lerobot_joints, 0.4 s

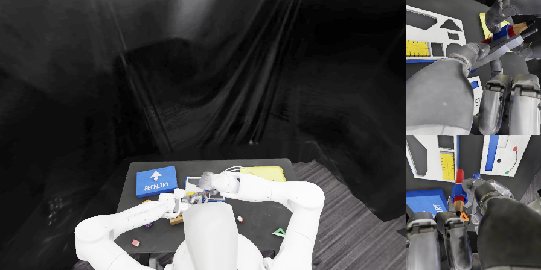R joints 98 -36 -10 107 -110 27 -4, 433 3 232, 20 -6 -98, -66 -74 -9, 19, tips -43 -83 196, -42 -109 196, -22 -77 99, -3 -78 93, 16 -85 82. L joints 95 -56 -28 111 134 -27 -16, 413 23 215, 75 -65 -16, -66 -75 -6, 9, tips -44 82 193, -45 99 191, -28 75 100, -8 77 94, 9 86 86. Camera -46 25 1231, 66 -2 -75, -7 -100 -3
{"right_j1.pos": 97.7, "right_j2.pos": -36.2, "right_j3.pos": -10.1, "right_j4.pos": 106.6, "right_j5.pos": -110.1, "right_j6.pos": 27.3, "right_j7.pos": -4.5, "right_grip.pos": 20, "right_thumb_x.pos": -42.8, "right_thumb_y.pos": -82.6, "right_thumb_z.pos": 196.3, "right_index_x.pos": -41.8, "right_index_y.pos": -108.7, "right_index_z.pos": 196.3, "right_middle_x.pos": -22.3, "right_middle_y.pos": -77.0, "right_middle_z.pos": 98.6, "right_ring_x.pos": -2.7, "right_ring_y.pos": -78.2, "right_ring_z.pos": 93.2, "right_little_x.pos": 15.9, "right_little_y.pos": -85.1, "right_little_z.pos": 82.5, "left_j1.pos": 94.6, "left_j2.pos": -55.6, "left_j3.pos": -28.2, "left_j4.pos": 111.1, "left_j5.pos": 133.5, "left_j6.pos": -27.3, "left_j7.pos": -16.2, "left_grip.pos": 9, "left_thumb_x.pos": -44.2, "left_thumb_y.pos": 82.2, "left_thumb_z.pos": 193.1, "left_index_x.pos": -45.0, "left_index_y.pos": 98.8, "left_index_z.pos": 191.4, "left_middle_x.pos": -27.5, "left_middle_y.pos": 74.8, "left_middle_z.pos": 99.9, "left_ring_x.pos": -7.8, "left_ring_y.pos": 76.7, "left_ring_z.pos": 94.0, "left_little_x.pos": 9.4, "left_little_y.pos": 86.0, "left_little_z.pos": 86.1}

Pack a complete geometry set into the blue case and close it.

{"right_j1.pos": 96.0, "right_j2.pos": -37.7, "right_j3.pos": -9.3, "right_j4.pos": 101.8, "right_j5.pos": -107.7, "right_j6.pos": 23.0, "right_j7.pos": 3.0, "right_grip.pos": 0, "right_thumb_x.pos": -42.9, "right_thumb_y.pos": -82.5, "right_thumb_z.pos": 196.4, "right_index_x.pos": -41.7, "right_index_y.pos": -108.7, "right_index_z.pos": 196.3, "right_middle_x.pos": -22.3, "right_middle_y.pos": -77.0, "right_middle_z.pos": 98.6, "right_ring_x.pos": -2.7, "right_ring_y.pos": -78.2, "right_ring_z.pos": 93.2, "right_little_x.pos": 15.9, "right_little_y.pos": -85.1, "right_little_z.pos": 82.5, "left_j1.pos": 94.6, "left_j2.pos": -55.6, "left_j3.pos": -28.2, "left_j4.pos": 111.0, "left_j5.pos": 133.5, "left_j6.pos": -27.2, "left_j7.pos": -16.2, "left_grip.pos": 0, "left_thumb_x.pos": -44.3, "left_thumb_y.pos": 82.2, "left_thumb_z.pos": 193.1, "left_index_x.pos": -44.9, "left_index_y.pos": 98.8, "left_index_z.pos": 191.4, "left_middle_x.pos": -27.5, "left_middle_y.pos": 74.8, "left_middle_z.pos": 99.9, "left_ring_x.pos": -7.7, "left_ring_y.pos": 76.6, "left_ring_z.pos": 94.1, "left_little_x.pos": 9.4, "left_little_y.pos": 86.0, "left_little_z.pos": 86.1}
